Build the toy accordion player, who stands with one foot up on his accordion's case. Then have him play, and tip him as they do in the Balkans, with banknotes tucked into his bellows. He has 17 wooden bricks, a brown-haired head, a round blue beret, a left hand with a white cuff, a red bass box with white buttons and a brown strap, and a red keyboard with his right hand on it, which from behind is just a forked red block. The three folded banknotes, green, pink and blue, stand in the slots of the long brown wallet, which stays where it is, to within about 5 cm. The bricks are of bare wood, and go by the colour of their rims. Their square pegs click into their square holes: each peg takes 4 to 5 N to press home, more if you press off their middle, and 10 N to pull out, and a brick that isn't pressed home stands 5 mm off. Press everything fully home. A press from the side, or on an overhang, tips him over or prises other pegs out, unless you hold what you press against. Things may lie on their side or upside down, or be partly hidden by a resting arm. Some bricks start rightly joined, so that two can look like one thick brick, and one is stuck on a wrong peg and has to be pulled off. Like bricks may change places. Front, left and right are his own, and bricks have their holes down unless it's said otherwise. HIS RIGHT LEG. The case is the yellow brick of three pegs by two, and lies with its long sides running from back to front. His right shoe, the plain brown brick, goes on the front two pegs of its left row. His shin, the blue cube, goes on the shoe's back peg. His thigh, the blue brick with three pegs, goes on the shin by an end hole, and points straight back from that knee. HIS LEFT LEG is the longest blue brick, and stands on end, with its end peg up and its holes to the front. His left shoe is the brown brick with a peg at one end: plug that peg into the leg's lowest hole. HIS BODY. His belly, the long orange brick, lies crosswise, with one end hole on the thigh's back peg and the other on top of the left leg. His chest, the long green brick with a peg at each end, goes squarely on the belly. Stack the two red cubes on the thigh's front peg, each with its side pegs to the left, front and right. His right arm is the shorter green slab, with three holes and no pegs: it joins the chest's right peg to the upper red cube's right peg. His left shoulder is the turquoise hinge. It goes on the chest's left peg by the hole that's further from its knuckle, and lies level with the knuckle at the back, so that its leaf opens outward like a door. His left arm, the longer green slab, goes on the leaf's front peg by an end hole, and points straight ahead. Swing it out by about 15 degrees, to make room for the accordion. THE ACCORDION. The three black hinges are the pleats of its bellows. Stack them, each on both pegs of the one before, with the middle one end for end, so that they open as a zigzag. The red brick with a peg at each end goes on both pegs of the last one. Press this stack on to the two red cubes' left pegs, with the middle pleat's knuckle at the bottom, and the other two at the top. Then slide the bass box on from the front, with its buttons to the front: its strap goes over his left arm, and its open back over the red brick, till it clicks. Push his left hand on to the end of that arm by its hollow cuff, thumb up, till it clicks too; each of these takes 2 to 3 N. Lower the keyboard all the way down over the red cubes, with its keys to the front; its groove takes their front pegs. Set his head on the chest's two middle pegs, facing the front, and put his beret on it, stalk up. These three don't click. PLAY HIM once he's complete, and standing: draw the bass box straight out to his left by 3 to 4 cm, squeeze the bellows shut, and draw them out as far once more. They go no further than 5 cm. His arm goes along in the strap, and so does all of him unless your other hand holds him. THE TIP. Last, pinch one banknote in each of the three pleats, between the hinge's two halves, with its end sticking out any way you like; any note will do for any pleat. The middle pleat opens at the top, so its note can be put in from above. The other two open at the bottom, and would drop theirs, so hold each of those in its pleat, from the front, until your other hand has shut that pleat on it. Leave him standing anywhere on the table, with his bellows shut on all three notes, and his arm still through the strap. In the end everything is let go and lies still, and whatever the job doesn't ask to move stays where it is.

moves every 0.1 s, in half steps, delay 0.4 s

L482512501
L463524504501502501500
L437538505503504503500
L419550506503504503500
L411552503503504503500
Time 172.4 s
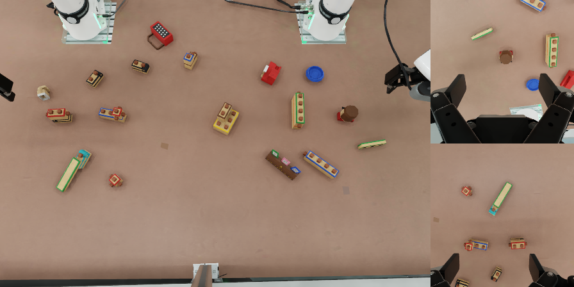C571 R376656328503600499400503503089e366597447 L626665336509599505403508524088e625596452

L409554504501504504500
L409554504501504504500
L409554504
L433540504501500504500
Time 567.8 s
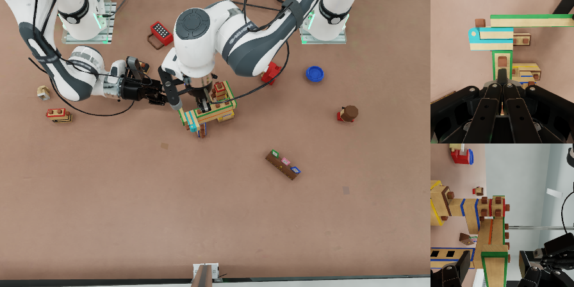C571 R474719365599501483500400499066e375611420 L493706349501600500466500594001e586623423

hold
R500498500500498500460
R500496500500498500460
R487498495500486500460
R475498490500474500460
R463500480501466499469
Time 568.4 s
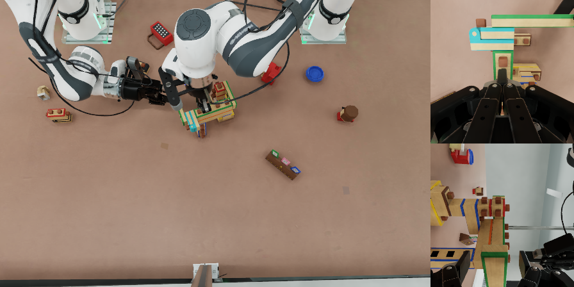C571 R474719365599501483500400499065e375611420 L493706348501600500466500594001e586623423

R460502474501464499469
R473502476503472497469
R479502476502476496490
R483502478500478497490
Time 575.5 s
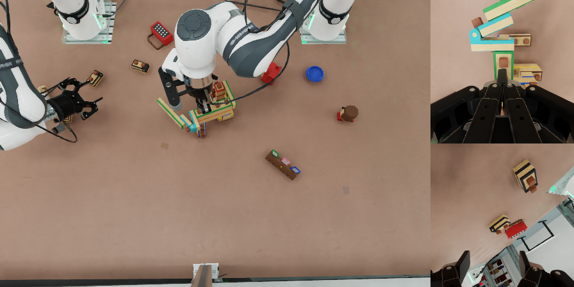C571 R397732379546554570444457570066e362613417 L493706348501600500466500594001e586623423

R458510557451464491500
R457516560449464492500
R457520563449462492500
R464530568454466493500
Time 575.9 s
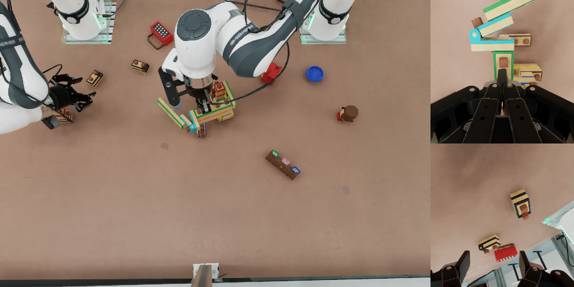C571 R389735384536568564430473567066e363606426 L493706348501600500466500594001e586623423

R473534568459470494500
R481534563468476494500
R492532553476482495500
R501528543483488496500
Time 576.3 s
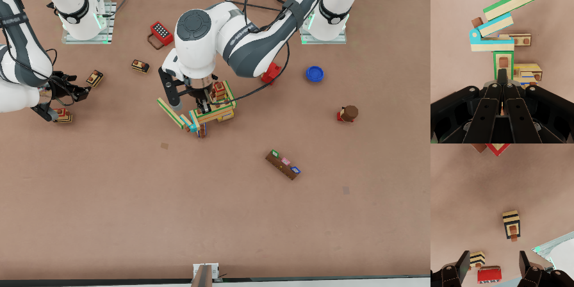C571 R382739389528579554419489558066e363601437 L493706348501600500466500594001e586623423

R507522531487490498500
R510518526489492497500
R510512520490494498500
R512512519492496497500
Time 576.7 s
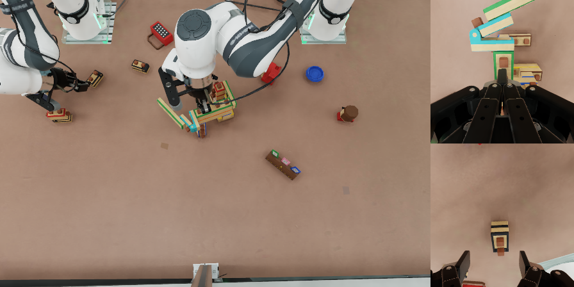C571 R380745396525584547414496552066e364598443 L493706348501600500466500594001e586623423

R512512519492496497500
R513514518493496495500
R515516519493496495500
R515514516493498495500
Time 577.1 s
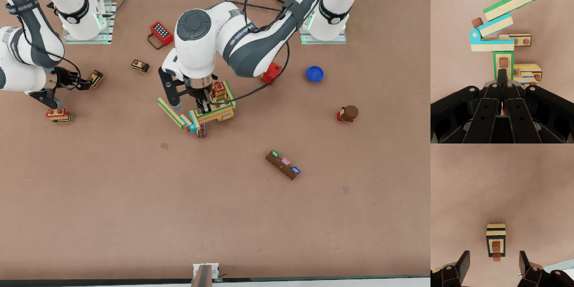C571 R380747398524585547414497550066e364598444 L493706348501600500466500594001e586623423

R515512513493498495500
R515508511495498494500
R515506511495498494500
R514506509495498494500
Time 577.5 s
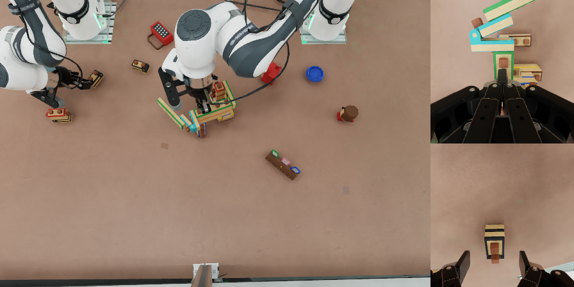C571 R380749399523586546413497550066e364598444 L493706348501600500466500594001e586623423

R514506509495498494500
R514506509495498494500
R514506509495498494500
R514506509495498494500
R515504508496500496500
R511500506
R508498503
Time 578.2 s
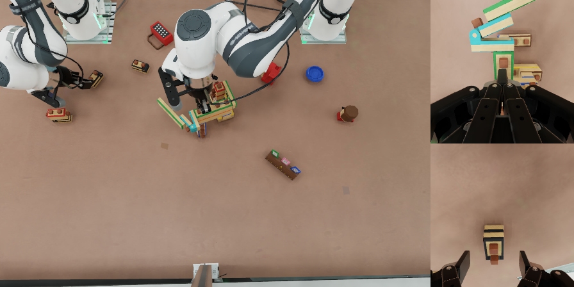C571 R380749400523586546413497549066e364598444 L493706348501600500466500594001e586623423

R506496500
R504494499
R504494499
R504494499
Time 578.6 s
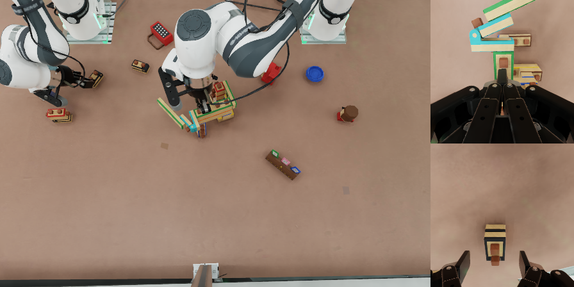C571 R381751401524586545413499549066e365598444 L493706348501600500466500594001e586623423

R504494499
R504494499
R503494500
R503494500
R501494501
R501494501
R500494500
R500494500
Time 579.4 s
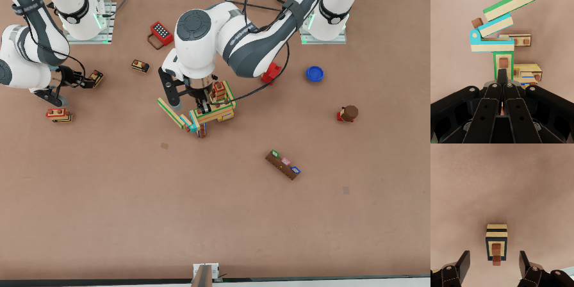C571 R381751401525586545413499549066e365598444 L493706348501600500466500594001e586623423

R500494500
R502510509
R503524516
R506528519500500503500
R506532522
R508532517
R506532513
R507532510
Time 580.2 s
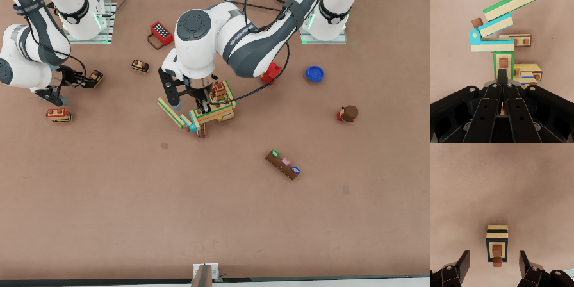C571 R382752402525586544413500549066e365598444 L493706348501600500466500594001e586623423

R505526506
R505524506
R505524506
R505526509
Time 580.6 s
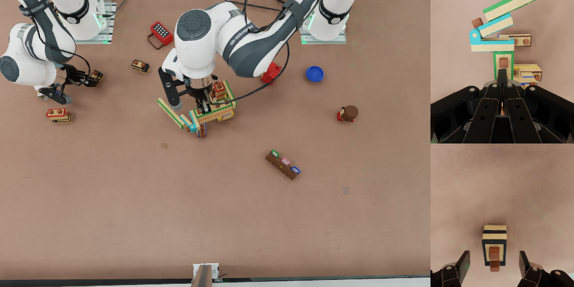C571 R383755404524587544413499549066e365599443 L493706348501600500466500594001e586623423

R505524509
R504520507
R503516503
R503512500
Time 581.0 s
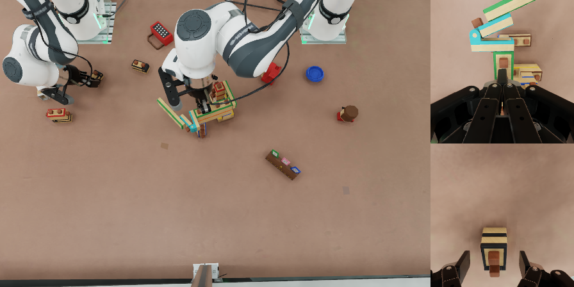C571 R383757405524587544413499549066e365599441 L493706348501600500466500594001e586623423

R503510500
R503510500
R503510500
R503510500
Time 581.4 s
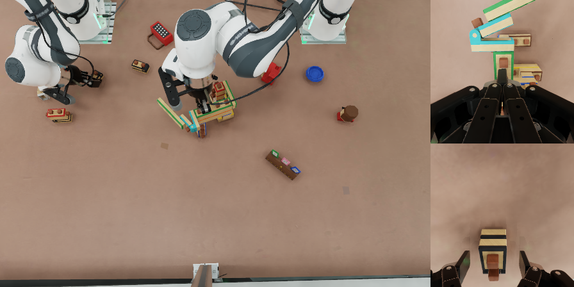C571 R383759406524587544413499549066e366600440 L493706348501600500466500594001e586623423

R503510500
R503510500
R501508499
R500504497
R500500494
R500498492
R500496492
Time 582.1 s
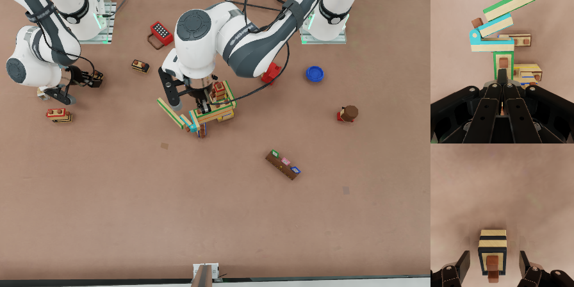C571 R384760406524586545413498549066e366600439 L493706348501600500466500594001e586623423

R500496492
R500496492
R502496493
R502496493
R500496494
R502498496
R500498497
R500498497
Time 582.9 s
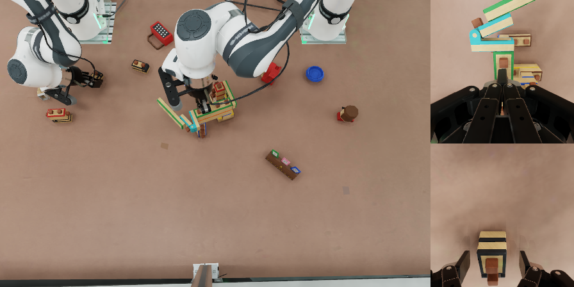C571 R384760406523586545413498549066e366600438 L493706348501600500466500594001e586623423

R500498497
R500498497
R500498497
hold
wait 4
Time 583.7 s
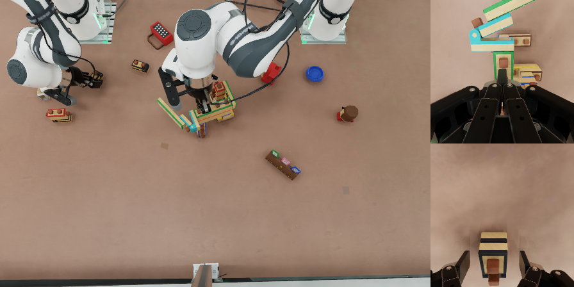C571 R384760406524587544413499549066e366600438 L493706348501600500466500594001e586623423

R501498501501500499460
R500498500501500499460
R500498500500500500460
R499498501500500500460
R499498501500500500469
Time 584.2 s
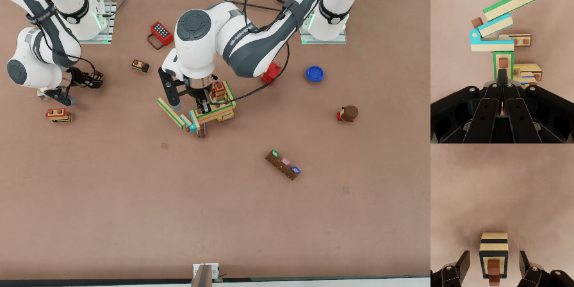C571 R384760406524586544413498549065e366600438 L493706348501600500466500594001e586623423

R499498501500500500469
R499498501500500500469
hold
hold
